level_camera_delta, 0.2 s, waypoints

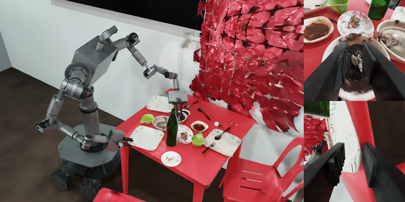R -148 1230 1314, 79 48 39, -42 88 -23, 27. L 202 1186 1586, 7 58 -81, -99 -7 -13, 22. Camera 1259, 0 56 83, 100 0 0

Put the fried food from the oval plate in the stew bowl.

R500500500500500500499 L500519494500501500500
